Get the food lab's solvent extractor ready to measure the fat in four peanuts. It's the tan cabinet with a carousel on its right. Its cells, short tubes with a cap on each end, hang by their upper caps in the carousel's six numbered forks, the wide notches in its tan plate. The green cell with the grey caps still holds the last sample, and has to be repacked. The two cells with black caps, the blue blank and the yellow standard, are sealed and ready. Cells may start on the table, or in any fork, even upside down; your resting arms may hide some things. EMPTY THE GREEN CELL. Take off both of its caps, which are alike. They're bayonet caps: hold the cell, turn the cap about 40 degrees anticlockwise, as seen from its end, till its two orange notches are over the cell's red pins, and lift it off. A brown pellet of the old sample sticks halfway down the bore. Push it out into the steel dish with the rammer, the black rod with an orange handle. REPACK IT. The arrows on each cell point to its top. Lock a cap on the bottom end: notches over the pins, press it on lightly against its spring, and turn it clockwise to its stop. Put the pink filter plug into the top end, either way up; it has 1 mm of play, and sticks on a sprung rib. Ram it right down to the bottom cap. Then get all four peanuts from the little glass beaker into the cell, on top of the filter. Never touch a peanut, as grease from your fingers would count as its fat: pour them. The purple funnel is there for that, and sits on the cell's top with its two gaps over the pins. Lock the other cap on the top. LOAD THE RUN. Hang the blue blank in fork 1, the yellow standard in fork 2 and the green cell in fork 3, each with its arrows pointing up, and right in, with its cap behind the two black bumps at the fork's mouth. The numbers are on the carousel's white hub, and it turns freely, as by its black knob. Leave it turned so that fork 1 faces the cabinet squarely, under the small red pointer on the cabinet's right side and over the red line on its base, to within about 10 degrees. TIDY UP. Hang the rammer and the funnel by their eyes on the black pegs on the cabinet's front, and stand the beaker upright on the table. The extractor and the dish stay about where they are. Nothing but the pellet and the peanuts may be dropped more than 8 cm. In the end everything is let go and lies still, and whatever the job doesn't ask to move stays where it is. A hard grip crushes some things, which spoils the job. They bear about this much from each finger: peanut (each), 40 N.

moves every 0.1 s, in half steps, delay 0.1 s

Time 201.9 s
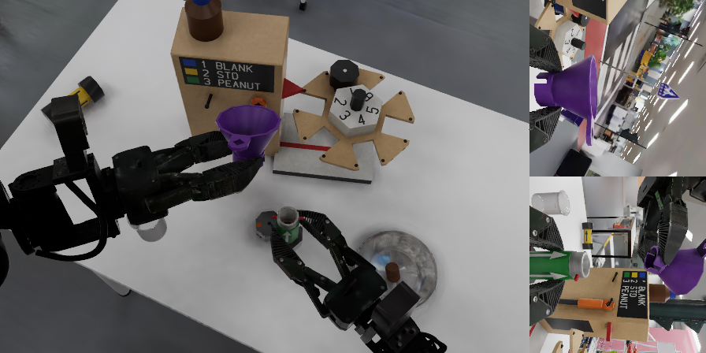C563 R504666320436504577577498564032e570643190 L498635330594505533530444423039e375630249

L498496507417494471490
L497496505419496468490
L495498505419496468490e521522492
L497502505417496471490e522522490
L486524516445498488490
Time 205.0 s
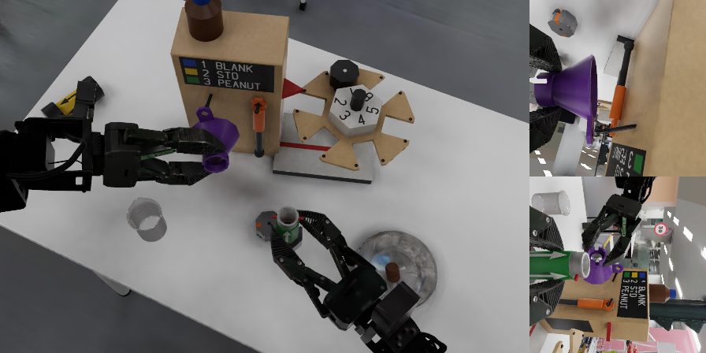C563 R504666320436504577577498564032e570643190 L484666344593533513530407522039e379625274

L503510526502500499490
L503508524504500499490
L502506516
L502506514506500500490
L502508514511500501490
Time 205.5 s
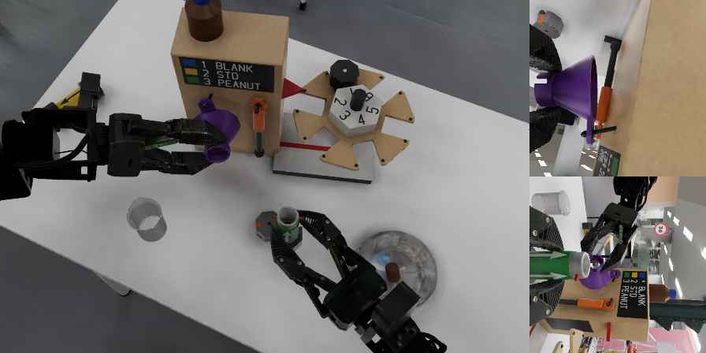C563 R504666320436504577577498564032e570643190 L484668349593533514530407519039e382626277

L502506514511500501490
L503502510506500500490
L501504510506500498490
L501506510508500498490
L501508510508500500490
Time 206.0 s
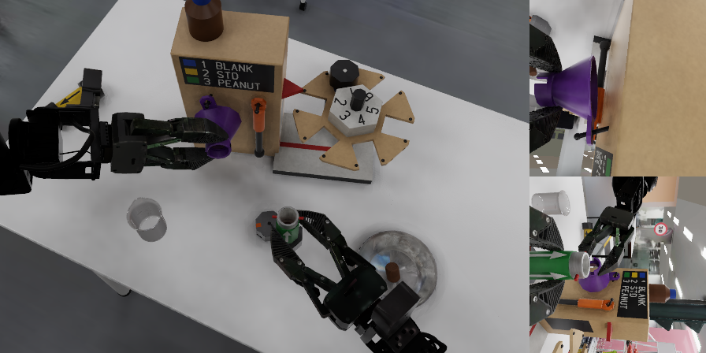C563 R504666320436504577577498564032e570643190 L485670352593532516531406512039e384627278

L502506508506500500490
L501504504
hold
hold
hold
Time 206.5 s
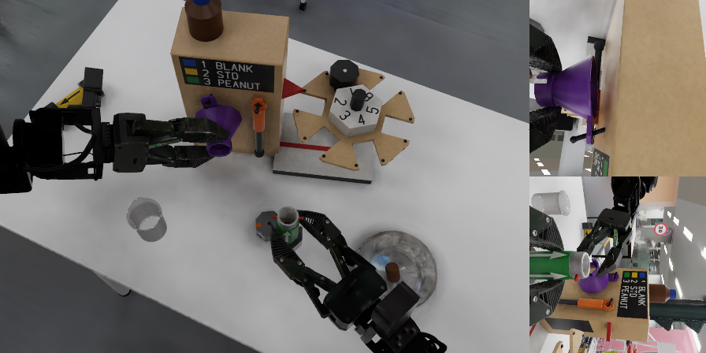C563 R504666320436504577577498564032e570643190 L485671352593532517531405509039e384628278

L501502502500498500523
L500502500500498500523
L499500498500500500519
L501498502500500500508
hold
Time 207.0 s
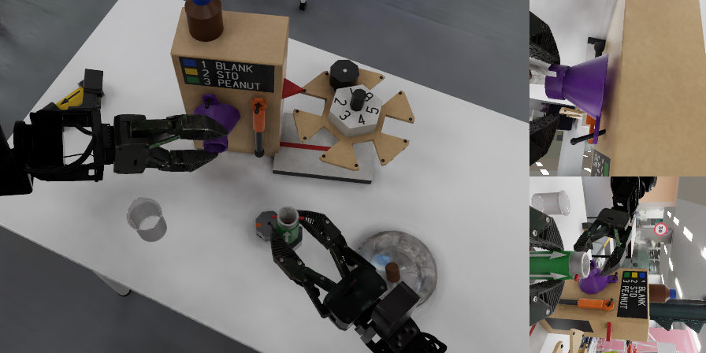C563 R504666320436504577577498564032e570643190 L485671353593532518531405509061e384628278

hold
hold
hold
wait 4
L478494496
L458486491
